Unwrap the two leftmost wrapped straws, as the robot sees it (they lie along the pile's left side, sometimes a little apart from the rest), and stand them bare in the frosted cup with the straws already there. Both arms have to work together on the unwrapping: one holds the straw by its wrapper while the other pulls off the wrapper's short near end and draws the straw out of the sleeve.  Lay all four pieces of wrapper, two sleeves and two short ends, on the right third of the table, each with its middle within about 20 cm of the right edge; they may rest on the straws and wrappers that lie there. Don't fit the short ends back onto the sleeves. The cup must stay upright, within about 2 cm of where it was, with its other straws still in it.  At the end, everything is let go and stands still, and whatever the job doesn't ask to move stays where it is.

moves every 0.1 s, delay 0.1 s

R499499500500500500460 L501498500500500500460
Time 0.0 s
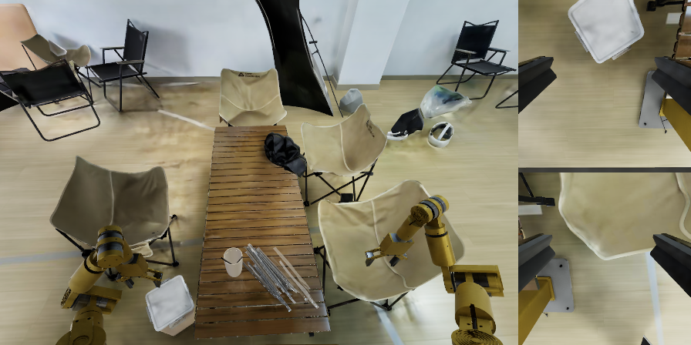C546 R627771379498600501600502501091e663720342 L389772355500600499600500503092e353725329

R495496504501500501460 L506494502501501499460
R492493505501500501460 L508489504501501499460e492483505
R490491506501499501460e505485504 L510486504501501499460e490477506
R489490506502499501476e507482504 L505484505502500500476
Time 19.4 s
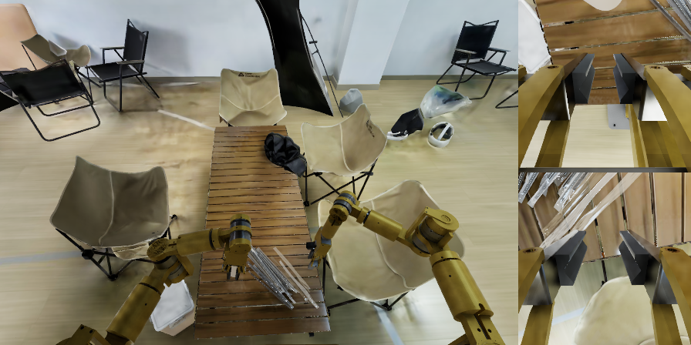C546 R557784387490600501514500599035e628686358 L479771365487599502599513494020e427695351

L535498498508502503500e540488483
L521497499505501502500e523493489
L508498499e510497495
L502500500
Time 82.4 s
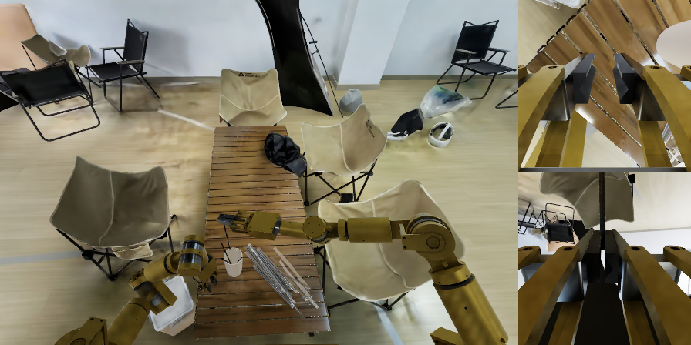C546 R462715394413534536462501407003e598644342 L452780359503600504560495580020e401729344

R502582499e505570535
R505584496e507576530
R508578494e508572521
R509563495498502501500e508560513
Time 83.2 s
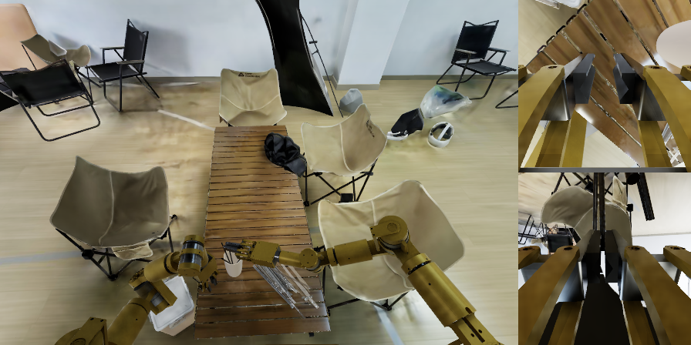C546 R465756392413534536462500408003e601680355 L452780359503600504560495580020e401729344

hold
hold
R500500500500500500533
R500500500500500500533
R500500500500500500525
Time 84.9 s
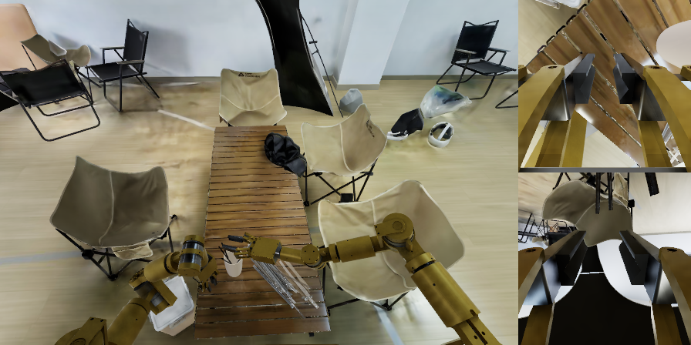C546 R466749393413534536461500408034e602674355 L452780359503600504560495580020e401729344

hold
hold
R504499499e502496500
R515498496e511491502
R529495492501500499500e523487503
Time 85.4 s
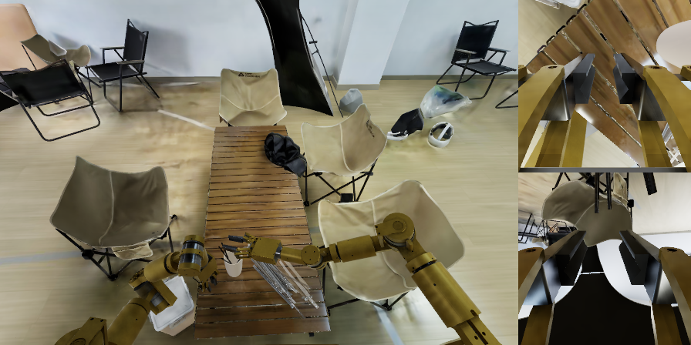C546 R467749391413534536462499408034e605672355 L452780359503600504560495580020e401729344

R541492489e534483504
R547489487e540481503
R548487484e541481500
R545486482e538482498
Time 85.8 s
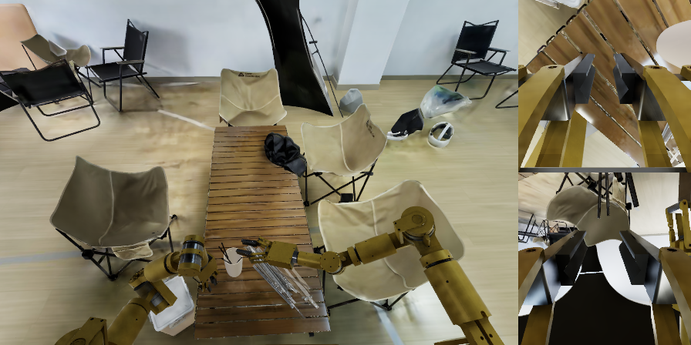C546 R485746384413535536462500408034e616666356 L452780359503600504560495580020e401729344

R536487484e531486497
R522491490e520492498
R509496497e508497499
R503499500
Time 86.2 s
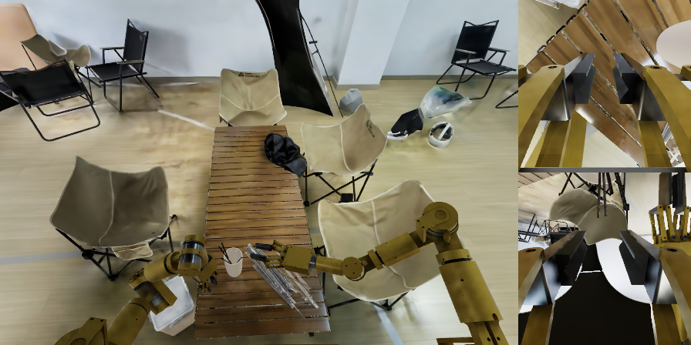C546 R495742379413535536462500408034e626662355 L452780359503600504560495580020e401729344

hold
hold
hold
hold
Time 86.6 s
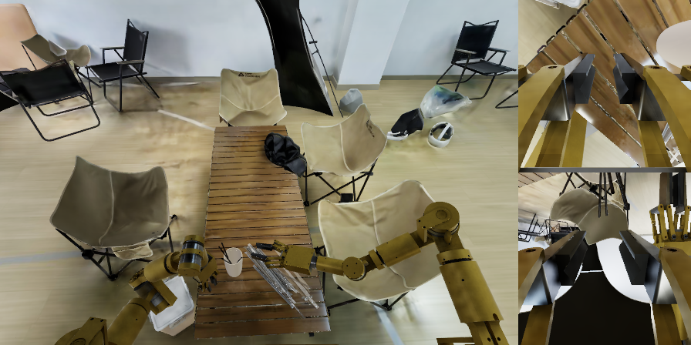C546 R495742379413535536462500408034e626662355 L452780359503600504560495580020e401729344

hold
hold
hold
hold
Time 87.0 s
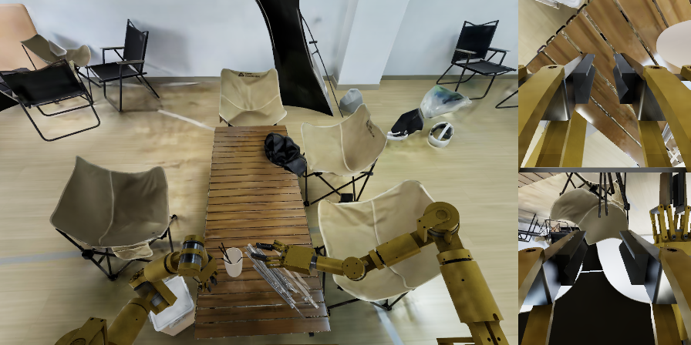C546 R495742379413535536462500408034e626662355 L452780359503600504560495580020e401729344

hold
hold
hold
hold
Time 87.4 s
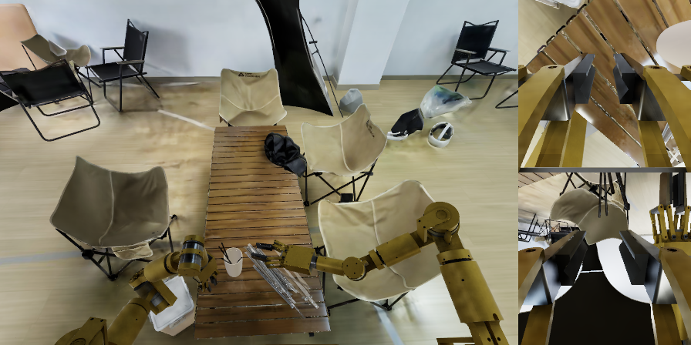C546 R495742379413535536462500408034e626662355 L452780359503600504560495580020e401729344

done
